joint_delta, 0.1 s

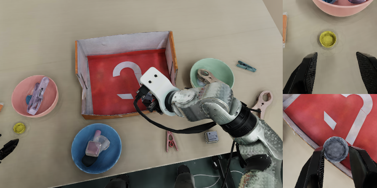R joints -61 -44 29 -9 86 76 -20, 324 -43 101, 46 45 -76, 69 -72 -1, 30. L joints 4 66 24 8 -31 37 -51, 267 344 61, 67 -27 -69, -35 -93 2, 49. Camera 90 3 665, 41 -4 -91, -11 -99 0

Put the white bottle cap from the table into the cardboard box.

R410578621715361480620470 L491508489520508500501499
